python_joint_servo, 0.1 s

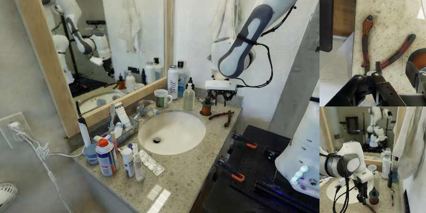R joints 2 5 -28 -151 -22 155 69, 377 -206 109, -8 -19 -98, 96 23 -12, 43. Camera 115 596 524, 59 -65 -48, -75 -66 -2
arm.servo_j([0.042, 0.093, -0.486, -2.629, -0.389, 2.697, 1.212])
arm.gripper.move(0.043)

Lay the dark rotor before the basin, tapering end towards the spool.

arm.servo_j([0.169, 0.068, -0.495, -2.593, -0.772, 2.585, 1.742])
arm.gripper.move(0.049)
